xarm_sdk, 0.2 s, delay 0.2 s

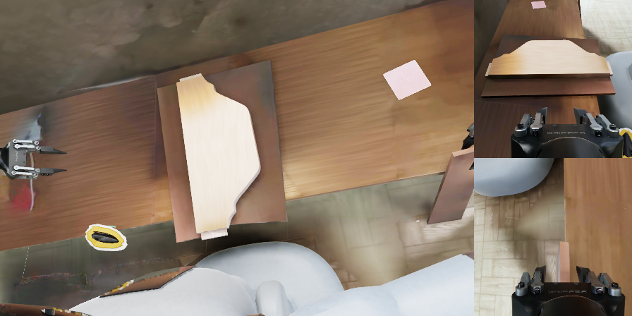R 280 -621 81, -25 21 -95, 97 -1 -25, 49. L 422 349 263, 0 -67 -74, -100 -1 0, 44. Camera 108 -228 1021, 29 17 -94, -14 -97 -21
right.set_servo_cartesian([279.9, -621.1, 81.3, -165.1, -11.4, 86.7])
right.set_gripper_position(401)
left.set_servo_cartesian([422.5, 348.8, 263.0, 179.9, -42.1, -89.6])
left.set_gripper_position(359)

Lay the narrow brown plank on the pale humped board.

right.set_servo_cartesian([279.1, -622.7, 82.1, -166.0, -11.2, 87.3])
right.set_gripper_position(55)
left.set_servo_cartesian([422.5, 348.9, 262.9, 180.0, -42.1, -89.7])
left.set_gripper_position(360)
